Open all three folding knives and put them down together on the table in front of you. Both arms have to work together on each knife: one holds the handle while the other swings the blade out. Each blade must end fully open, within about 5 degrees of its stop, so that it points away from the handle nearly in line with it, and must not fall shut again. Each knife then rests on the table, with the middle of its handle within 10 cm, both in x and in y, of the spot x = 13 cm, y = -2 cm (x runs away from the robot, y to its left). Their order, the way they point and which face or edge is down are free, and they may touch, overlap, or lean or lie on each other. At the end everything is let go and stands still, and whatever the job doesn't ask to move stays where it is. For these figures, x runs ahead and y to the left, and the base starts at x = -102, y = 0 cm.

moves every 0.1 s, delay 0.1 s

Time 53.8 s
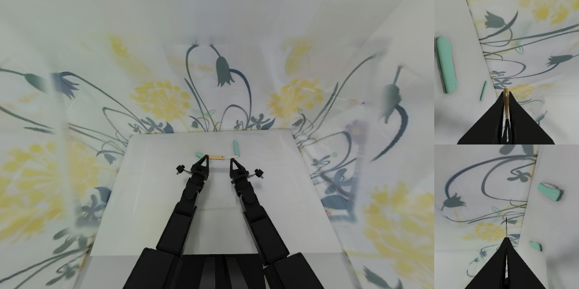C560 R518630306475502597501600498000e562605194 L489630310529500596501400500008e448605197

R497502494e505499498 L502498498e498499499
R499502494e509499499 L502498497
R498500495501497499500 L502497497
R498500496 L502497498
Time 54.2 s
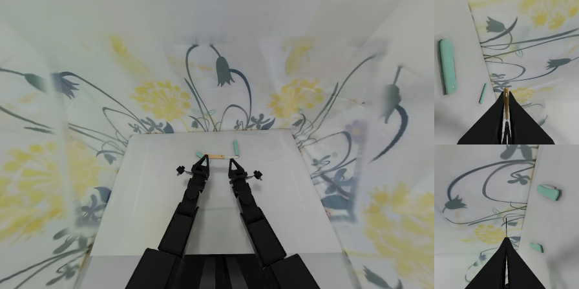C560 R517630306477503597500600497000e561605194 L489630311526501596500400501008e449605197

R498500496 L502497498
R498501496 L501498498
R498501497 L501497499
R498501497 L501497500
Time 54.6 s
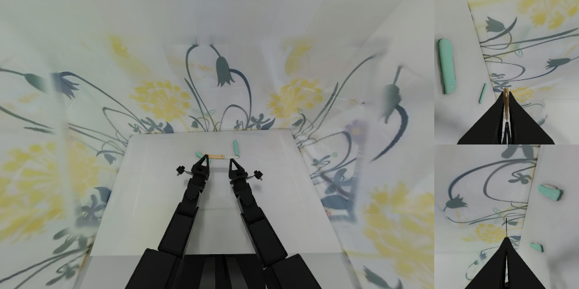C560 R517630306476502597501600498000e561605194 L489630310526501596500400501008e449605196

R499501498 L502497500
R499501498 L502498500
R500501498 L501499500
R500501498
R500501498
hold
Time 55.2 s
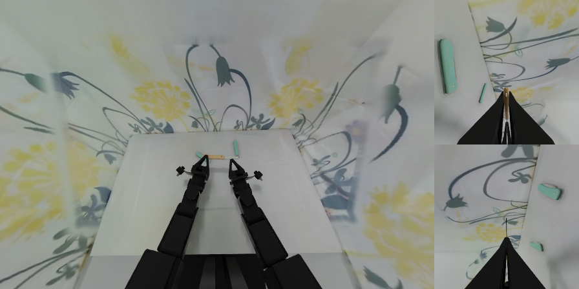C560 R517630305475502597501600498000e562604193 L489630310526501596500400501008e449605196

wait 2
R499500499499503500500
R499500498499505500500
R498499498500506500500
R497500499500505501500e500501503 Le490500505
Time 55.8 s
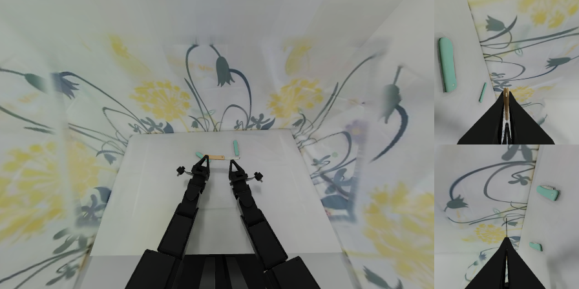C560 R518630304480502598501600498000e561604192 L489630310527501596500400501008e448605196

R497501500500504501526e505502506 Le488501506
R496499501501501500526 L501499501
R506498498501502499532 L501499502
R516499493500504499517 L498500501
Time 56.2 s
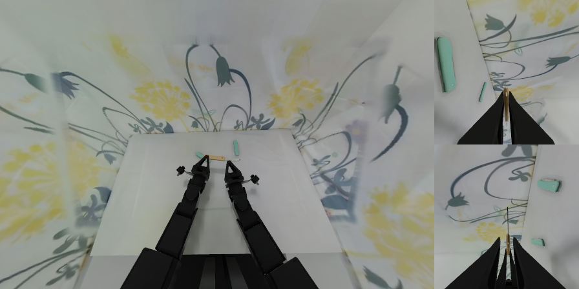C560 R513629302479502598499600498030e562603191 L489630310528501596500400501008e446605197

R525498485500504499509 L500505497493498501493
R532495483501503499500e526490484 L503510494487497501493e496498494
R538492489502503498500e530491488 L506508489485497500493e498497491
R535491494502502497500 L510513483483500500493
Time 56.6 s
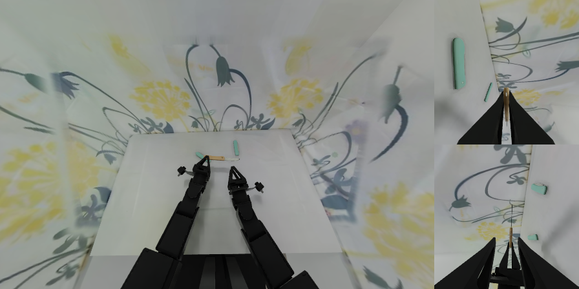C560 R520630293479504598500600496038e567601185 L491634309525517595502402517008e447605196

R532490498501504499500 L507520480483498500493
R531490501502504499500 L510523480483497500493
R532491503502504498500 L511526483482498500493
R531493504502504498500 L508525485482498500493e502501503
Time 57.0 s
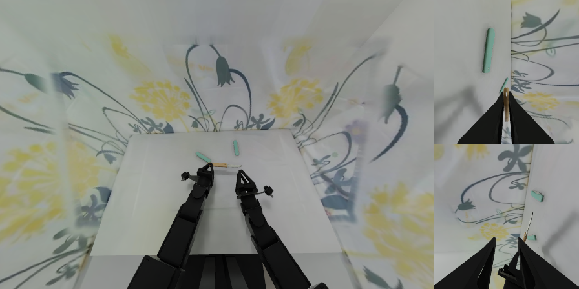C560 R527627290480503598499600496038e573598182 L494645303523542588503410543008e449605194

R527492504502503498500 L504521490482497500493e499503508
R525494504501503498500 L504516494483499501493
R525493505502504498500 L499507503485498501493
R523494506502504498500 L501503505485497500493
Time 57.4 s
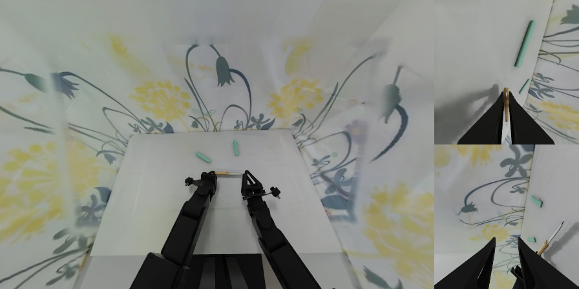C560 R532626289480503598500600497038e577596180 L497655297521567571503427568008e452606197

R519496506501503498500 L497502505485497501493
R516496507502503498500 L496502505484497501493e504506525
R515496507502504499500 L495501506487496501493e501505525
R514498507501504499500 L493500508490498503493
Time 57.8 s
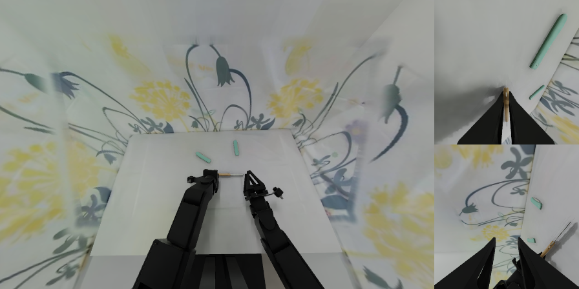C560 R533625288480503598500600497038e578595180 L497657297517582554502445583008e456608204

R514498507501504499500 L495502503494498501493
R514498507501504498500 L498501503
R509498506 L497504498
R505497504 L496505497e493500502
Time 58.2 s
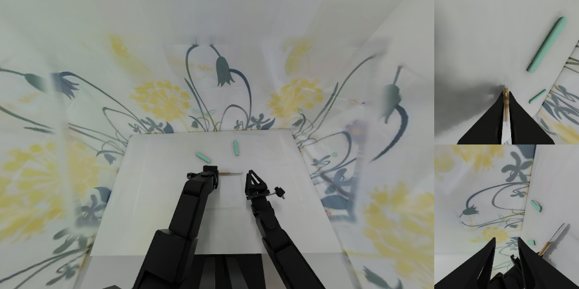C560 R535625289482503598500600497038e578595180 L497657298517585550502449586008e457608209

R503498503 L496503496498499501519e491501502
R502499502 L493501496499501502519
R501499501 L494494495499501501515
L494488494
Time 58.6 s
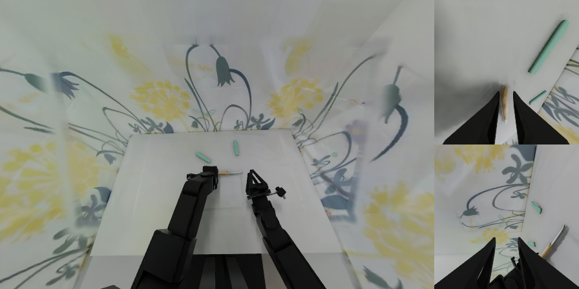C560 R536625289483503598501600497038e578595179 L496657297516586548501451587024e456608208

L492480493
L490476489e488498490
L488477488e486498489
L483481491
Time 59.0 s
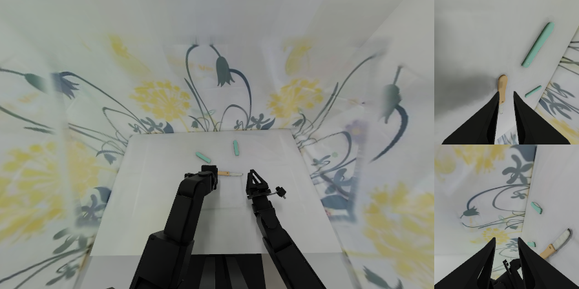C560 R536625290483503598501600497038e578595179 L494648295517586549500451587024e455608207

L490488495
L491490495
L489493494
L489493496
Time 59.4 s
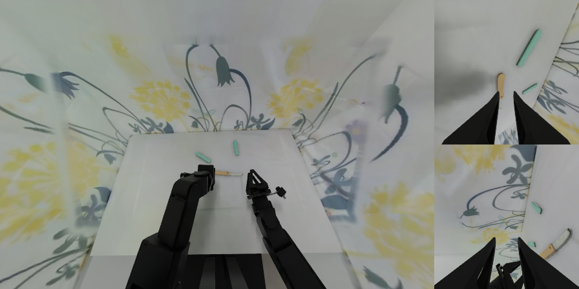C560 R536625290483503598501600497038e578595179 L492643294517585549501450587024e453608206

L489494496e487499497
L489495496e486499498
L486496498
L491496498
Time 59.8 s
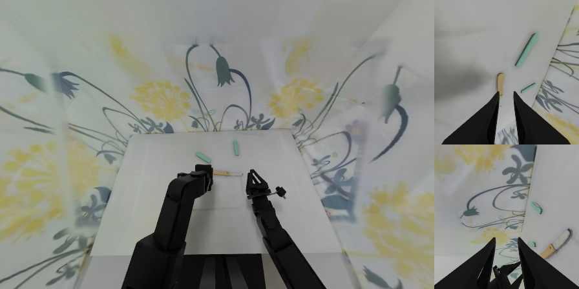C560 R536625290483503598501600497038e578595179 L490641294517586549501450587024e451608206

L492496499
L491495499
L490496499
L492497500
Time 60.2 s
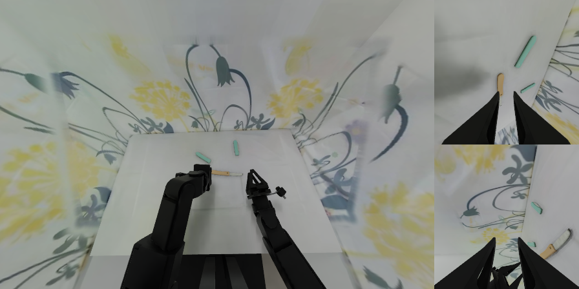C560 R536625290483503598501600497038e578595180 L489639293517586549501451587024e451608206

L493499499
L494500499
L494500499
L494500499
L495500499
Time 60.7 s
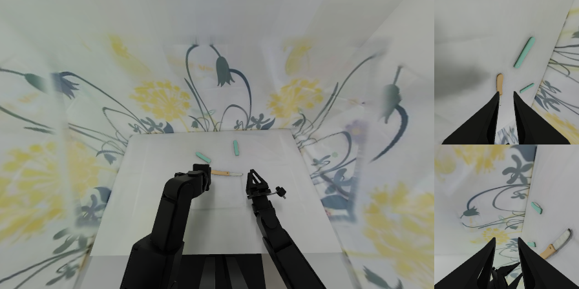C560 R536625290483503598501600497038e578595180 L489639293517586549501450587024e451608206

L495500499
L498500499
hold
hold
